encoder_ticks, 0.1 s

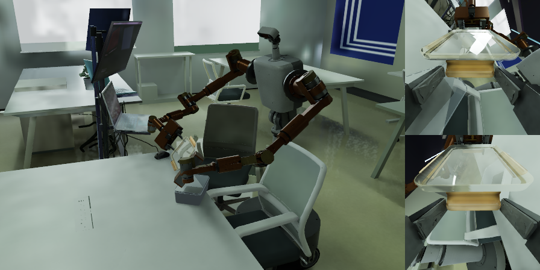R joints 165 -84 -119 -31 111 84 -37, 543 23 185, -30 91 -29, 62 -5 -78, 64. L joints 23 73 -77 -32 -107 101 45, 566 262 188, -31 -93 -20, -63 5 77, 64. Camera 1032 1743 896, -32 -88 -34, -94 34 0
3926,1098,689,1694,3311,3005,1632,64,2306,2882,1174,1689,825,3197,2560,64

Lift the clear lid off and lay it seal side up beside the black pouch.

3932,1111,701,1672,3249,3018,1591,58,2271,2892,1206,1700,868,3202,2631,58
